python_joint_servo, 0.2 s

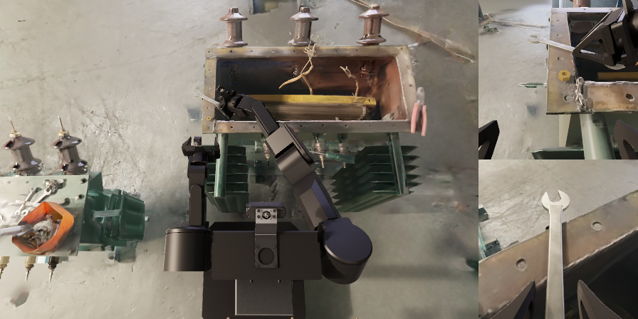R joints -58 -12 40 -25 -21 32 24, 626 166 212, 41 71 -57, 87 -49 1, 36. L joints -2 -5 1 114 6 1 -43, 439 220 246, 93 -2 -36, -2 -100 1, 99. Camera -2 54 1350, 31 2 -95, 0 -100 -2
right.servo_j([-1.013, -0.210, 0.698, -0.437, -0.375, 0.560, 0.413])
right.gripper.move(0.036)
left.servo_j([-0.040, -0.087, 0.009, 1.991, 0.097, 0.011, -0.747])
left.gripper.move(0.099)

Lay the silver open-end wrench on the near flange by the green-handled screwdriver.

right.servo_j([-1.004, -0.211, 0.693, -0.440, -0.381, 0.558, 0.415])
right.gripper.move(0.035)
